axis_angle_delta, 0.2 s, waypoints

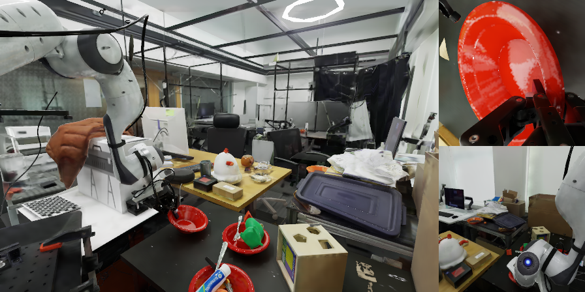R 516 271 57, 32 -35 -88, -64 61 -47, 13. Camera 232 -478 533, 56 80 -20, 82 -57 -1

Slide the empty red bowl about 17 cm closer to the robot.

position: -2.7 -0.7 0.8; rotation: 0.44 -0.90 -0.04 1.8; gripper: 0.0
